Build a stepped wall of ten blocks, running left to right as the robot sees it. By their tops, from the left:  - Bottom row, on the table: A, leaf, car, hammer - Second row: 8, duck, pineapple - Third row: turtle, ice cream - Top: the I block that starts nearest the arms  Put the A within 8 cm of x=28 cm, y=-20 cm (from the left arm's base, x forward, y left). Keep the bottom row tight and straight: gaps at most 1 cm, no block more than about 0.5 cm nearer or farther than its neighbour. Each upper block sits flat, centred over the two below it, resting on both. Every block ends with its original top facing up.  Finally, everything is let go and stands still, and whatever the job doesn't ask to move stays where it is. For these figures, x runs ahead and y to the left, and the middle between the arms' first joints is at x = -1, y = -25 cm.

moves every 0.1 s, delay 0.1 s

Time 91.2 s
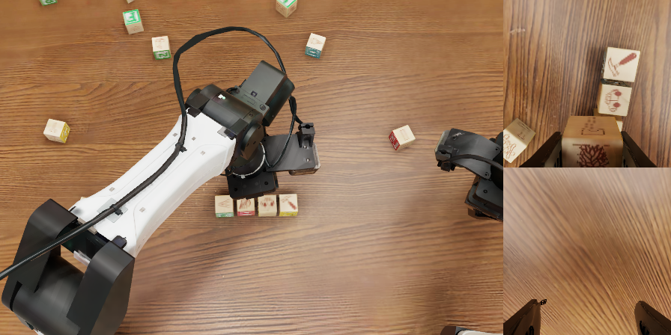C571 R583696309501600499547501588062 L503704316524597503512500401030

L509509485499506496490
L505514492499503497490
L503517492498502498490
L502520490496502499490
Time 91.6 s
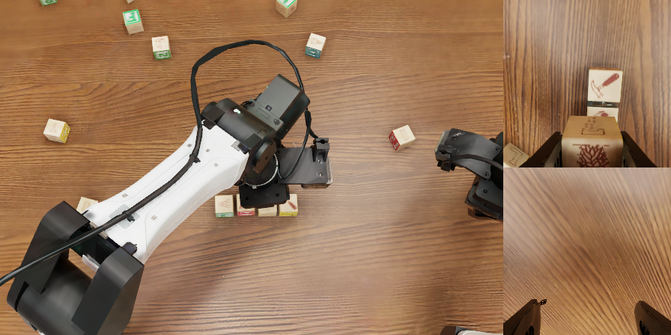C571 R583696309501600499547501588062 L507706315526596503505502400030

L501521490496502499490
L500517490496501499490
L500514489496501499490
L500514490496501499490
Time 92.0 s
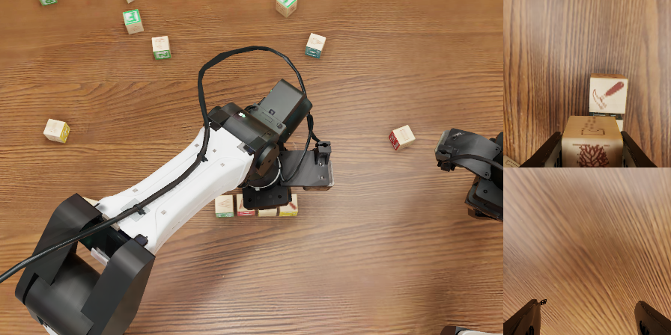C571 R583696309501600499547501588062 L508710315526596503504502400030

L500516490496501499490
L499517490496501499490
L499516489496501499490
L499512489496501499490
